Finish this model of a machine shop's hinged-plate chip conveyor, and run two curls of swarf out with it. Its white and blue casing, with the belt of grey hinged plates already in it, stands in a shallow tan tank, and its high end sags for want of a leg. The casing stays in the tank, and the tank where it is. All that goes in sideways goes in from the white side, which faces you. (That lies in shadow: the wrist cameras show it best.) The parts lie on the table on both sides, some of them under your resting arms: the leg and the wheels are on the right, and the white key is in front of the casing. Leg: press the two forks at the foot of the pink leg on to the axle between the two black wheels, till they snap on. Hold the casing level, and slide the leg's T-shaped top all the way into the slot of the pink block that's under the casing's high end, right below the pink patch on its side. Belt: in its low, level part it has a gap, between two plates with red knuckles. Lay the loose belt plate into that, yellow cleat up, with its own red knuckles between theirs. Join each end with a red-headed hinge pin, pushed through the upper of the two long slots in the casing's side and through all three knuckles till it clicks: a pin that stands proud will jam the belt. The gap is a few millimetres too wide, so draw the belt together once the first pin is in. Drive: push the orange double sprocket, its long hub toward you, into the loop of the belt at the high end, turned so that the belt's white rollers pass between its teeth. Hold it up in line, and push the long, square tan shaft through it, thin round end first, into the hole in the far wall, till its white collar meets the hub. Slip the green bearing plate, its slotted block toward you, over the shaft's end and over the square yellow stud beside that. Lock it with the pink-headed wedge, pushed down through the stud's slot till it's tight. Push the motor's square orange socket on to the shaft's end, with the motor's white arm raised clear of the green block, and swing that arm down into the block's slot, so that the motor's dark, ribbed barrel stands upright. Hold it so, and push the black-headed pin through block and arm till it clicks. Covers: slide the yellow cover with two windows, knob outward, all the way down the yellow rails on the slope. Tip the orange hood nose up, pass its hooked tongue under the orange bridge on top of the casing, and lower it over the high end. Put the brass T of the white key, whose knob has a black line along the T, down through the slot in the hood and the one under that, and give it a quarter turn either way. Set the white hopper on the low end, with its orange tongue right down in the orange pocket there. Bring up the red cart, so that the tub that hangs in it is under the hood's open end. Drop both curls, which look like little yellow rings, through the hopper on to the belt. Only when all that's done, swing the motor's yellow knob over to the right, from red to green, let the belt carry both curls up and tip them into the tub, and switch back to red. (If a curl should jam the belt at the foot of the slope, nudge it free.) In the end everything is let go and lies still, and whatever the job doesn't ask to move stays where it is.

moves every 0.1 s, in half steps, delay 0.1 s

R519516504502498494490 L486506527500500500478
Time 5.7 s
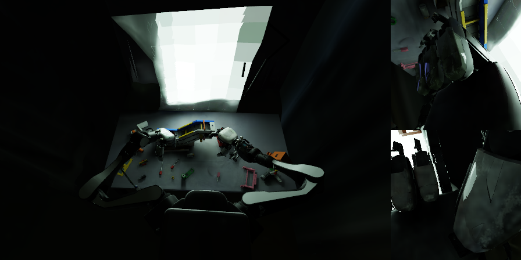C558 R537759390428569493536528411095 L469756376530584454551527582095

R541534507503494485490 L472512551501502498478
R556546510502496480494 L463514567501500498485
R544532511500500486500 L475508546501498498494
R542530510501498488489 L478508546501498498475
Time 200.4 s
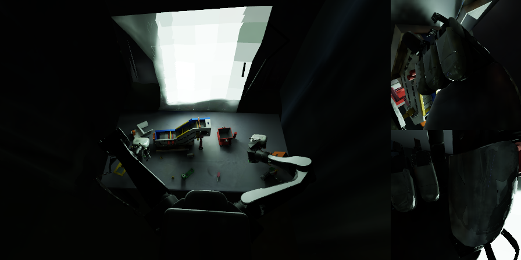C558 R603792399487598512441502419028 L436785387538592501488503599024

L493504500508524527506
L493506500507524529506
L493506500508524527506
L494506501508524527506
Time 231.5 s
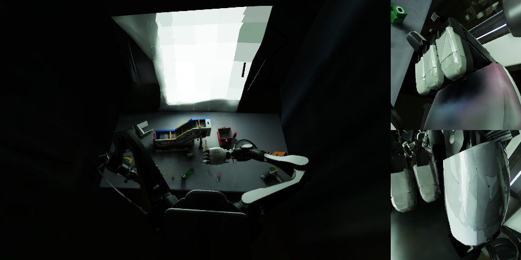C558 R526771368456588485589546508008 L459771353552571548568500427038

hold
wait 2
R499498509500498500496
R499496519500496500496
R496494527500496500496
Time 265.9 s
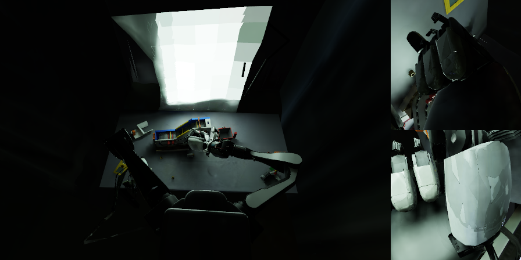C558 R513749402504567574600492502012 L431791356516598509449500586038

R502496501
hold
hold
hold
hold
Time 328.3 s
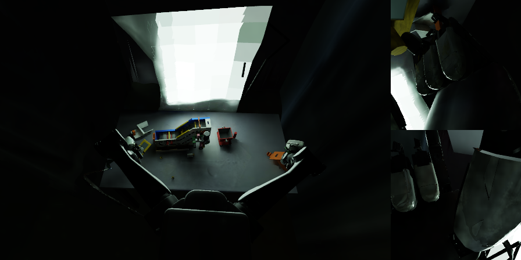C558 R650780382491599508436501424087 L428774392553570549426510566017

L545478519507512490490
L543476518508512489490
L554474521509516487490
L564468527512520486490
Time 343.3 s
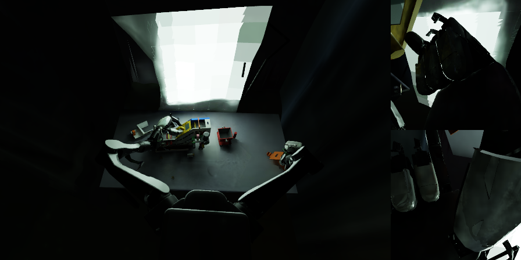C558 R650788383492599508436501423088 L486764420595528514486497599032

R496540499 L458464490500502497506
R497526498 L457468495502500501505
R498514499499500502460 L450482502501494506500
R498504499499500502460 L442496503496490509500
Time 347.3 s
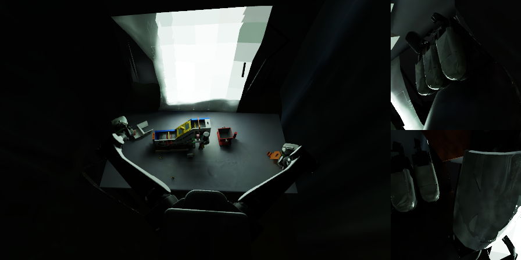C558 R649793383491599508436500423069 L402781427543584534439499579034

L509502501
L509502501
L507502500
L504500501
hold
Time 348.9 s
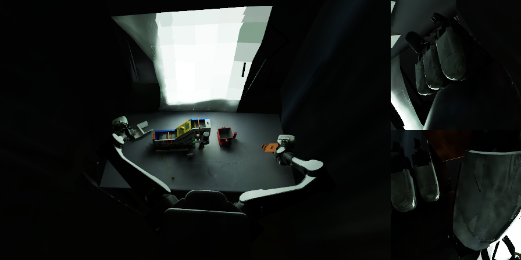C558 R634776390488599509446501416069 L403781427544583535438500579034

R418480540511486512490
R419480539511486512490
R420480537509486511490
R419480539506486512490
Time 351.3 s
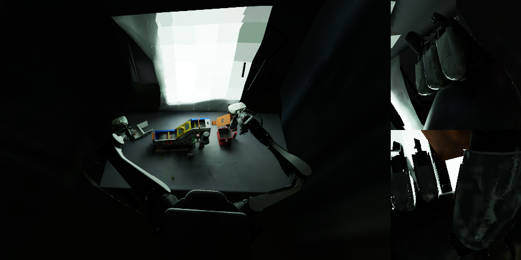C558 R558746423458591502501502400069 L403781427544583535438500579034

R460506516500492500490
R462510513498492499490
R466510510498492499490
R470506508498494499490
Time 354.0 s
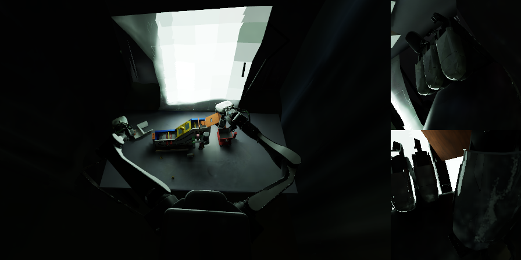C558 R544751427459591496509500400069 L403781427544583535438500579035

R494502501501500496490
R488502499502500494490
R487502498
R488502496
R487502498
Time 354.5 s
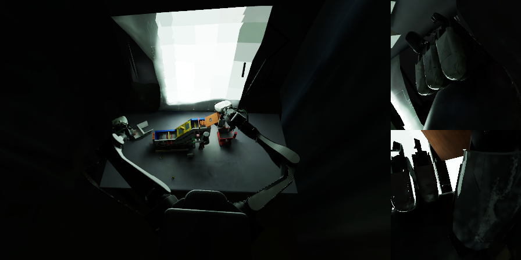C558 R543751427461592497509501400069 L403781427544583535438500579035

R487500498
R486502495
R486502495499500504490
R488504496
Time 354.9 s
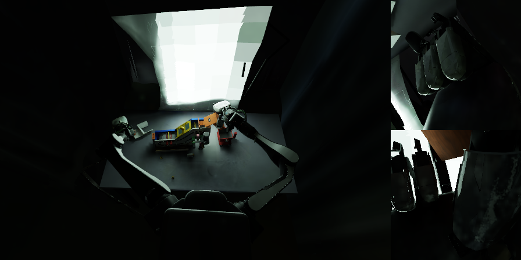C558 R541751427460592497508501400069 L403781427544583535438500579035

R494504498
R496502499
R494500498
R494502498
R496502499
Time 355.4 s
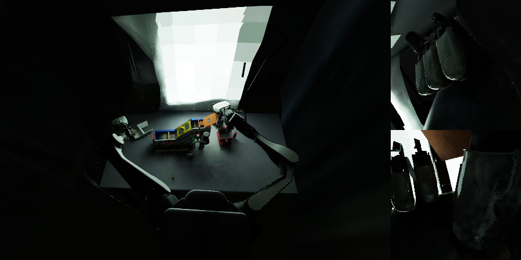C558 R541751427460592497508500400069 L403781427544583535438500579035

R496500499
R496500499
R496500499
R496500499
R496500499
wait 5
R501498498
R502498497
R502500497500500503490
R500500497
R498500499499500504490
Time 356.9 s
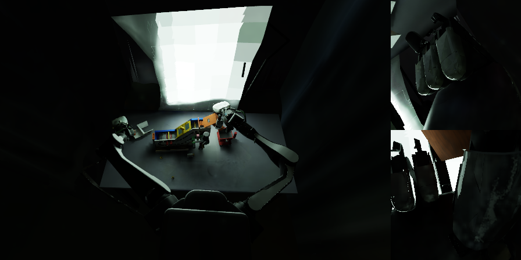C558 R541752427460591498508501400069 L403781427544583535438500579035

R494500501498500506490
R496500499
hold
hold
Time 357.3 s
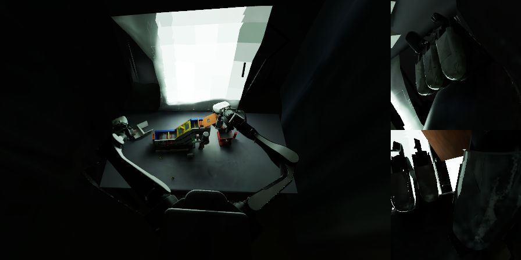C558 R540752427458591497508501400069 L403781427544583535438500579035

hold
R500498497500500500490
R502496497
R500494497501500498490
R500496497
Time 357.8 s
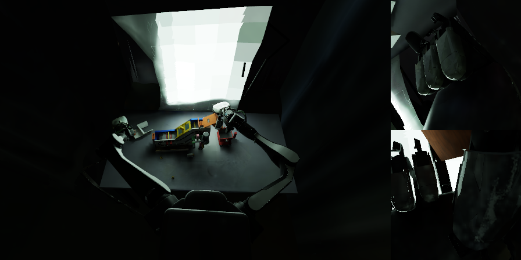C558 R539752426457590497509500400069 L403781427544583535438500579035

R504498501
R504500501
R506500502
R510502502
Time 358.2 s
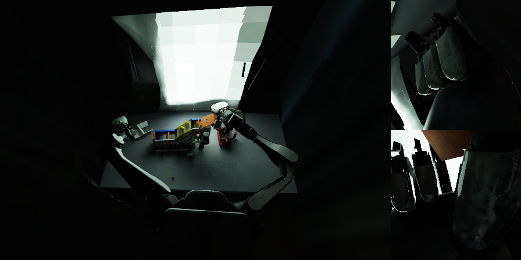C558 R537751426457590497510501400069 L403781427544583535438500579035

R513502502
R514502500
R516500501
R516500501
R513502502
R509500501
R509500501
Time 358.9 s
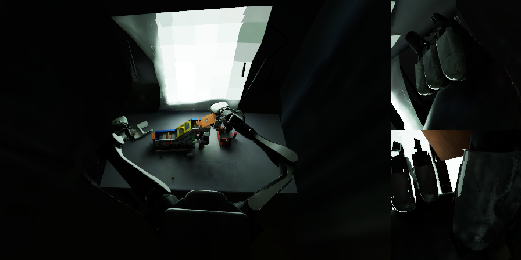C558 R538751426458591497509501400069 L403781427544583535438500579035

R507500500
hold
hold
hold
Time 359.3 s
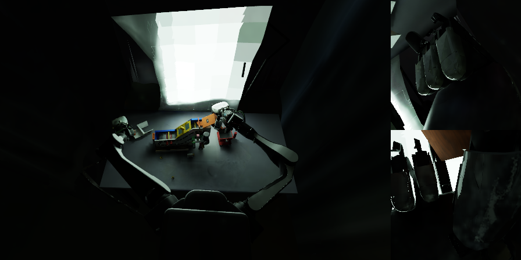C558 R539752426459591497508500400069 L403781427544583535438500579035

hold
R499506502499500509490
R500514503497500518490
R507520505497500522490
R509522501497502522490
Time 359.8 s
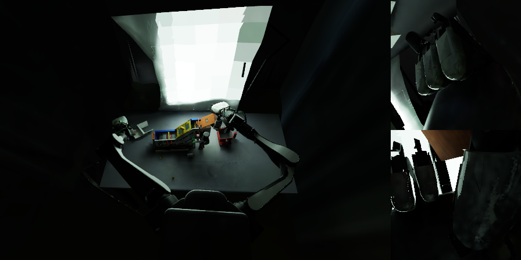C558 R537753426450586496510501400069 L403781427544583535438500579035

R509516501498502513490
R510516500500500510490
R506516502500500514490
R507520500497500518490
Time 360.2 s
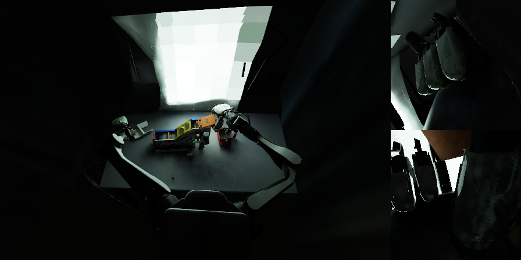C558 R537755426440580495509501400069 L403781427544583535438500579035

R509520501497500518490
R509514501498500510490
R509508501
R506504502
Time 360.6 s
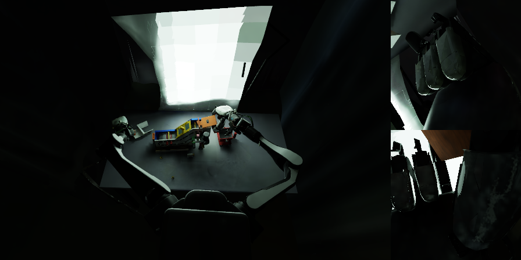C558 R538757426434575494509501400069 L403781427544583535438500579035

hold
hold
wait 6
R497506500499500509490
R497514500500500517490
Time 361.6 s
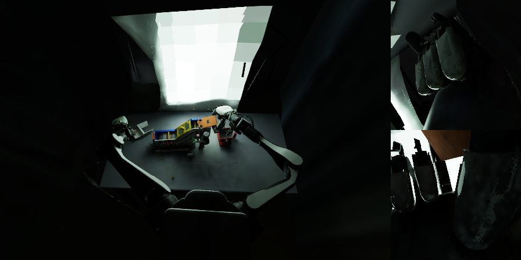C558 R538757426432573494509500400069 L403781427544583535438500579035

R500522500500500517514
R501524498498500513500
R504516498498500506496
R501516498499500502492
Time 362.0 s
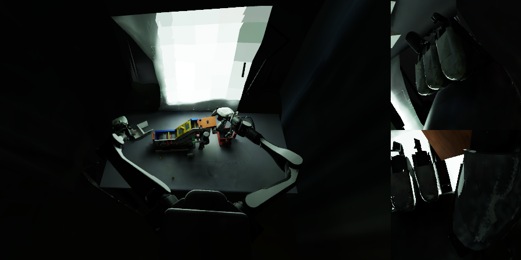C558 R537761426425566494509501400070 L403781427544583535438500579035

R496514499
R497514498
R494518498
R494524498
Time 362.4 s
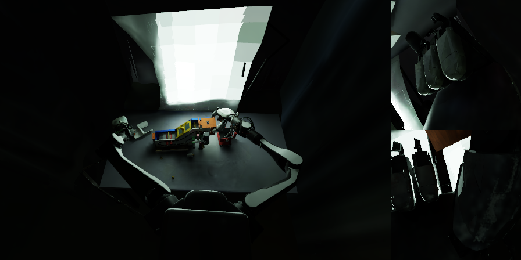C558 R537761426423563494508501400069 L403781427544583535438500579035

R494524498
R492522497500498493500
R494522498500498493500
R492520497500498493500
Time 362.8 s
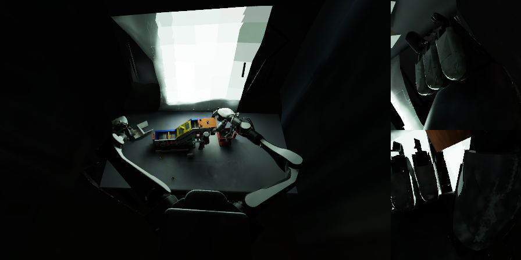C558 R537761427422562494508501400069 L403781427544583535438500579035

R493522495500498493500
R493522495500498493500
R493520495500498493500
R493520495499498492500
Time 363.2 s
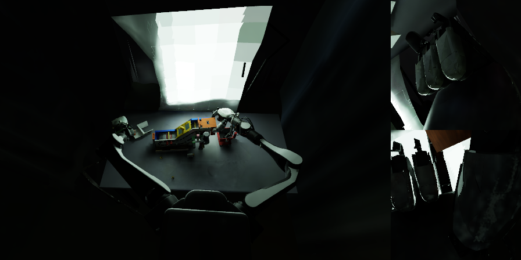C558 R537761427422562494508501400069 L403781427544583535438500579035

R495520497499498492500
R495520497500498493500
R493520495500498493500
R493520495500498493500
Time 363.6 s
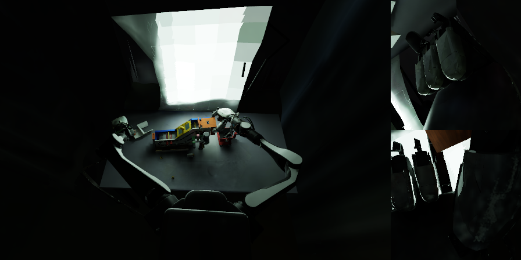C558 R537761427422563494508501400069 L403781427544583535438500579035

R493520495500498493500
R495520497500498493500
R497516498500498493500
R497510498500498493500
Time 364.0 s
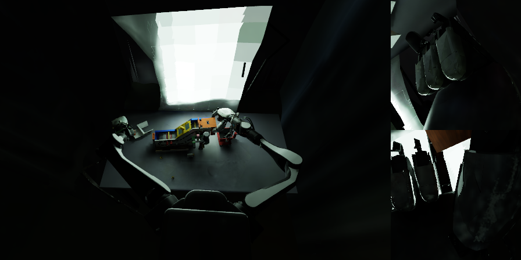C558 R537761427422563494508501400069 L403781427544583535438500579035

R498506499500498493529
R498502499501498496529
R497500498498500499519
R497498500500500500512
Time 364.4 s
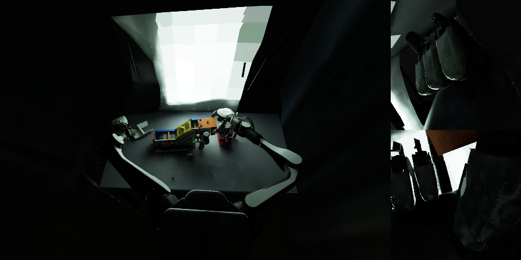C558 R538762426425566493509500400085 L403781427544583535438500579035

R492466497500500500508
R485436494500500500506
R480410483507500497500
R483402471513498492500
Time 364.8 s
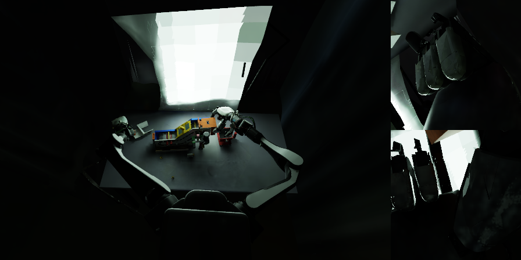C558 R537754426427568494508501400088 L403781427544583535438500579035

R476424451512494489496
R466448440510494490500
R459466433506494487500
R472480453503494492500
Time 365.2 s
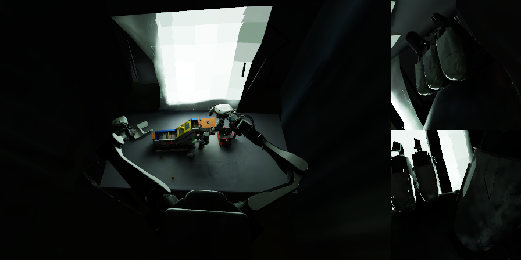C558 R532743416433574497511506401088 L403781427544583535438500579035

R467490453506492492500
R465500446506494487500
R455502432506492485500
R461500448504492491500
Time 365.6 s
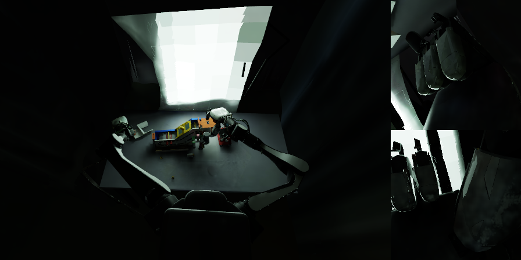C558 R527743407439579498515509401088 L403781427544583535438500579035

R457510453504492491494
R453520452506492485494
R445530442505490479500
R453522452501490488500
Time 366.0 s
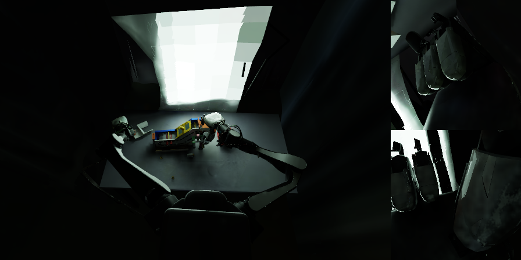C558 R520745400447585500518511402084 L403781427544583535438500579035

R450526460504488488495
R449536469507492483495
R439546462508492479500
R449534465502490487500
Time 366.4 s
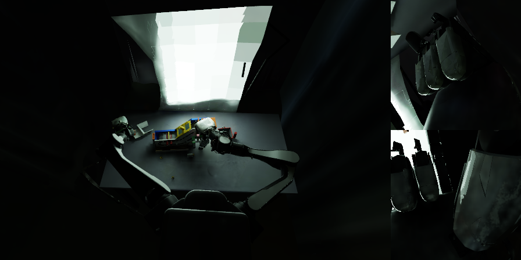C558 R512750395456590502523514404080 L403781427544583535438500579035

R444536466503488485494
R443542477509492480494
R438546474509492477500
R434556469509490472493
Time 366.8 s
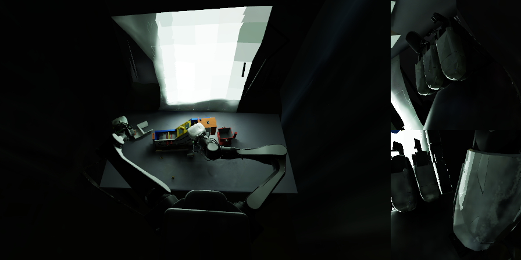C558 R503757391467594505529515406075 L403781427544583535438500579035

R433560473513492468494
R452544478507494480500
R457546477505494479493
R468550490513496470494
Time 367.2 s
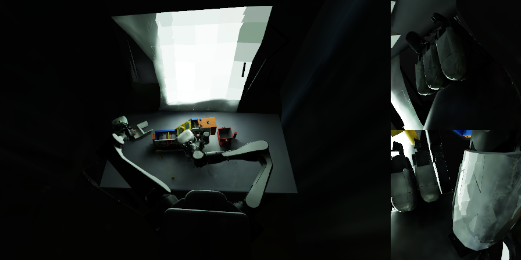C558 R496766389484598512535517408068 L403781427544583535438500579035

R471560492514498466490
R471568485510496465493
R479566488510494465489
R486562492511494466492
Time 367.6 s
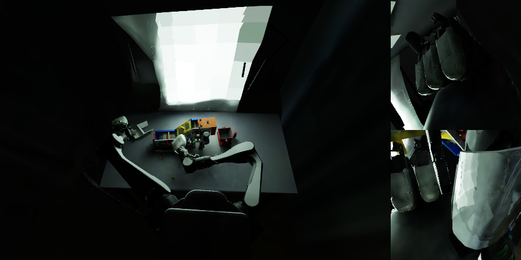C558 R493776390508597523541518411057 L403781427544583535438500579035

R495558497510494468488
R501552496507496473491
R502542497503496478494
R500524497502498487500
